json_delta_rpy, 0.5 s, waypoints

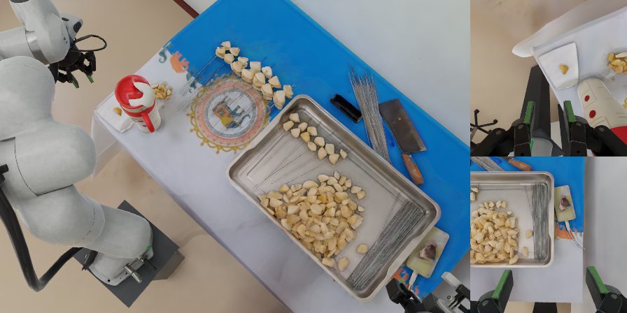R 346 -365 379, 46 -2 -89, -2 -100 1, 90. L 270 691 194, -9 -16 -98, 89 -47 -1, 41. Camera 133 -17 1363, 20 17 -97, 64 -77 0

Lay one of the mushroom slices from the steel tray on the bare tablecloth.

{"left": {"position": {"x": -1.7, "y": -2.3, "z": 3.5}, "rotation": {"roll": 0.2, "pitch": -0.5, "yaw": 0.1}}}
